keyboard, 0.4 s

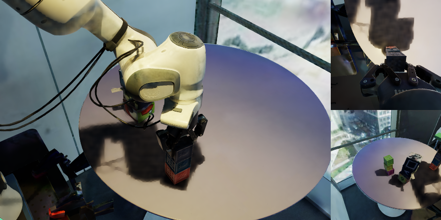R 41 672 549, -1 100 0, 89 1 47, 58. Camera 807, 0 69 72, 100 0 0

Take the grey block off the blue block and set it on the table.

> x43
